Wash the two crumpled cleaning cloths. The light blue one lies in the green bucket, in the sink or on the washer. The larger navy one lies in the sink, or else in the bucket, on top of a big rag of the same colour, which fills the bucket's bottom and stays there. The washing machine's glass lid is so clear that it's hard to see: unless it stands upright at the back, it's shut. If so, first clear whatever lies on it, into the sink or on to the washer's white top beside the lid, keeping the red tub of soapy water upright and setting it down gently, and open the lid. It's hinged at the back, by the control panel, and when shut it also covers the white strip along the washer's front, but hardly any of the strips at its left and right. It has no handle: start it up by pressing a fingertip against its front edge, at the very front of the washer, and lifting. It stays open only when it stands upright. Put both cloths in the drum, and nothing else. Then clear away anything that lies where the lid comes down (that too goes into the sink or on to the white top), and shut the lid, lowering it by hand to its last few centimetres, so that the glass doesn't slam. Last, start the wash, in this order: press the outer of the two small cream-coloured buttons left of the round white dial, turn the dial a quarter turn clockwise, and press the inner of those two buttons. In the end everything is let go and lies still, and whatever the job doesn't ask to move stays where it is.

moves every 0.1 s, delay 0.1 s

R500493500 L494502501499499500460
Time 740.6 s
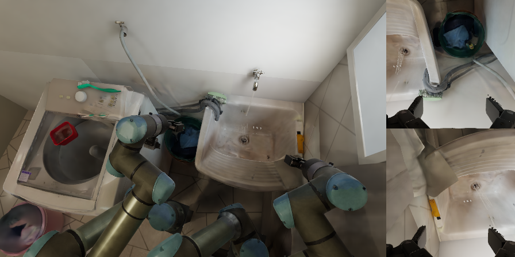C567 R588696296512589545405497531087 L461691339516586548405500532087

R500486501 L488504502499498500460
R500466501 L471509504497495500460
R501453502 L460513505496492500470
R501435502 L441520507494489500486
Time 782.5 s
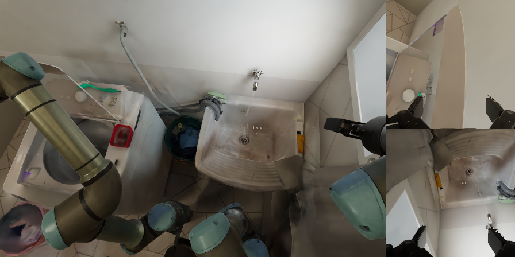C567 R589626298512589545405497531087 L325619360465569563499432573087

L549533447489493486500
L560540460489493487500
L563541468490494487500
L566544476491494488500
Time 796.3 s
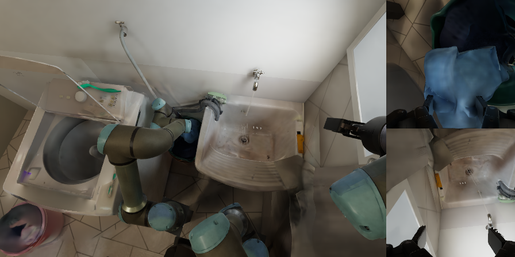C567 R589626298512589545405497531087 L464812382543590491438536570060

hold
hold
hold
hold
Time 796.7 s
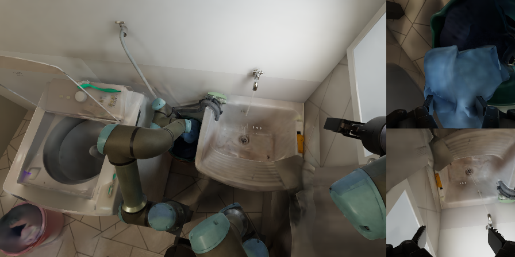C567 R589626298512589545405497531087 L464812382543590491438536570060

hold
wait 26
L500494500
L500487500
L500469500
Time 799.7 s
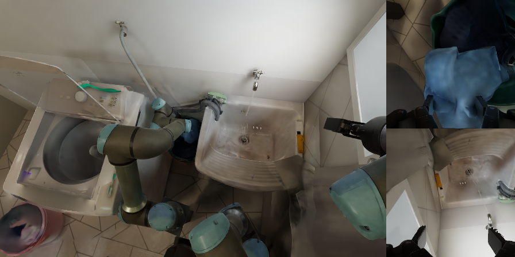C567 R589626298512589545405497531087 L464810382543590491438536570060

L500456500
L500437501
L500427501500499500490
L500418501
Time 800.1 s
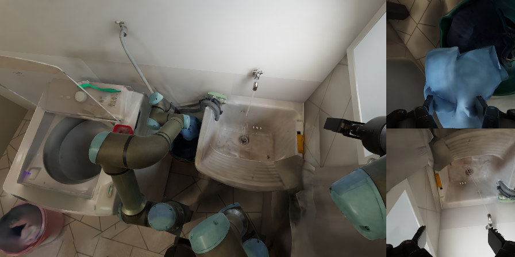C567 R589626298512589545405497531087 L464790382543590491438536570060

L499417500
L499416500
L499416500500499500490
L498416499
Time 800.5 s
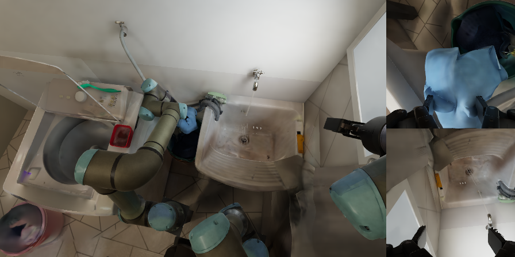C567 R589626298512589545405497531087 L464759382543590492438536569060

L497416498500498501490
L490418493499497501490
L484420488498495501490
L473427477497493501490
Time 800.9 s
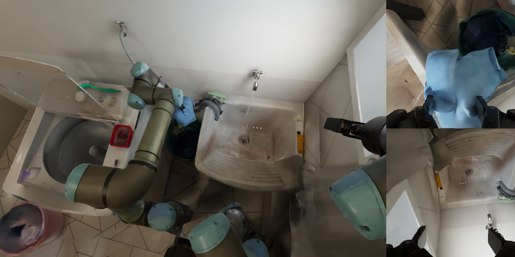C567 R589626298512589545405497531087 L461729380542590492435537566060

L466431471497492502490
L454444461496489503490
L449452457496488503490
L443464451495486504490
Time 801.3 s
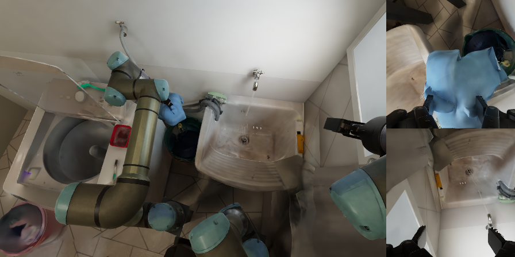C567 R589626298512589545405497531087 L446707366541591493426538556060

L441469450495487504490
L438475449494486504490
L436477449494486503490
L434481452494485503490
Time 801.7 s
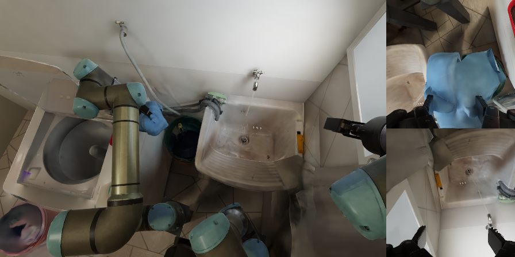C567 R589626298512589545405497531087 L424697348538592493416537539060

L431484454494485504490
L428488460494485504490
L425491464494485504490
L421497471494485504490
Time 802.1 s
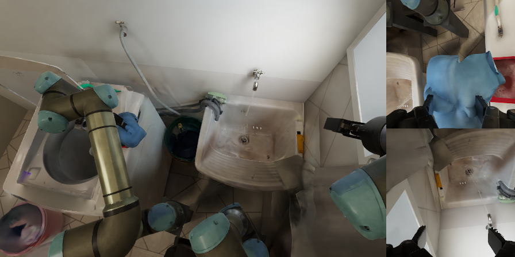C567 R589626298512589545405497531087 L399691332535594493409535520060

L419501475494485504490
L418506481494485504490
L417509484494485504490
L417512488494485504490
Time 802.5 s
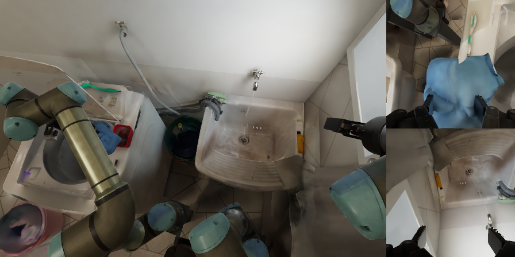C567 R589626298512589545405497531087 L369692324531595492405531499060

L416513489494485503490
L417516490494485503490
L417519490494485503490
L422528490494486504490
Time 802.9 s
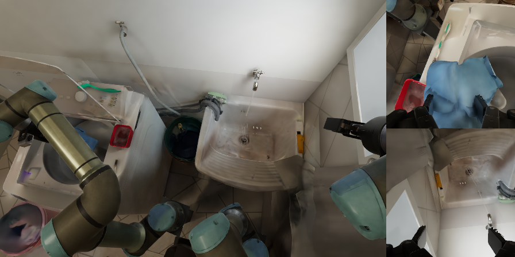C567 R589626298512589545405497531087 L339697319529595490406526479060

L425536490494487503490
L436550491495489503490
L444560492496490502490
L462573493497493502490
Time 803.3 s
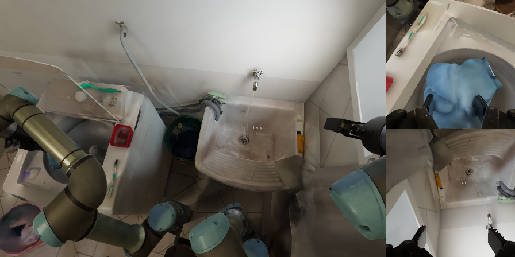C567 R589626298512589545405497531087 L315713316526596489409520464060

L472579494497494501490
L486584495498497500490
L492585496
L498587496499499500490
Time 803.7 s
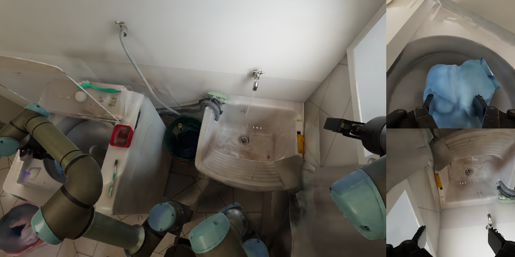C567 R589626298512589545405497531087 L307742314526596488411519459060

L499587496
L499587496
L500587496
L500587496499499500490
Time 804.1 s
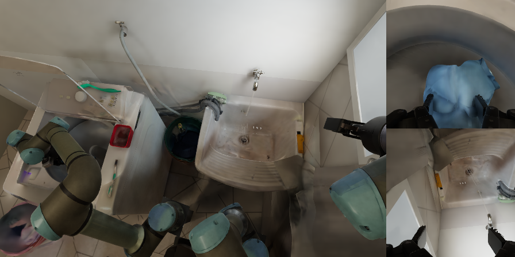C567 R589626298512589545405497531087 L307773313525596488411518458060

L500587496
L500587496
L500587496500499499490
L501587495
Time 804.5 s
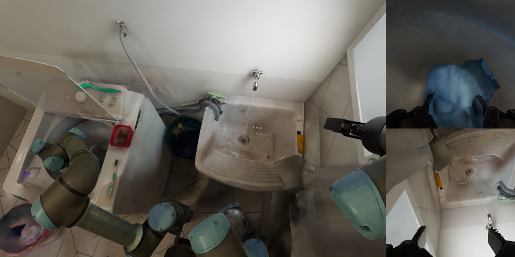C567 R589626298512589545405497531087 L307804313525596487411517457060

L501587495499498499490
L501582495
L500578496
L501564497
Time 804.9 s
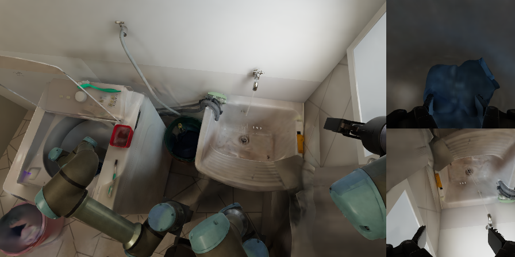C567 R589626298512589545405497531087 L307833311526596487412518455060

L501553498
L500541498
L500538498
L500530499
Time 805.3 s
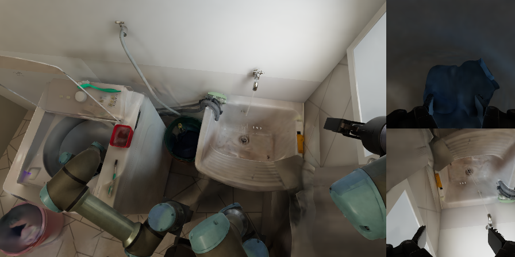C567 R589626298512589545405497531087 L307850311526596487412518455060

L501524499
L500513499
L500507499
L500502499
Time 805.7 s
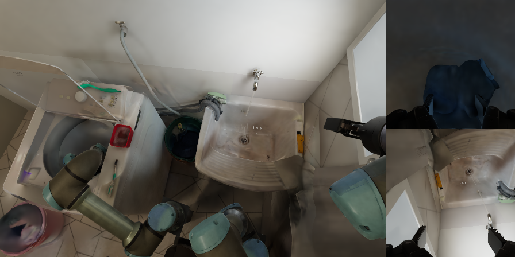C567 R589626298512589545405497531087 L306855311526596487412518455060

L501502498
L501502498
L501502498
L501502498
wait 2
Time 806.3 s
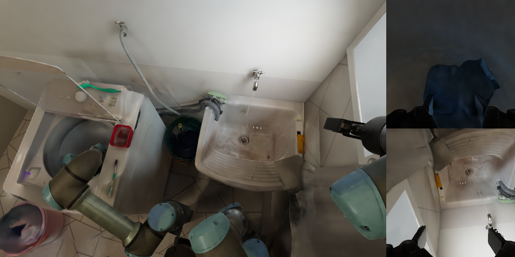C567 R589626298512589545405497531087 L307856311526596487412518455060

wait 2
L500500500500500501527
L500500500500500501527
L500500501500500500527
L499498502500500500521
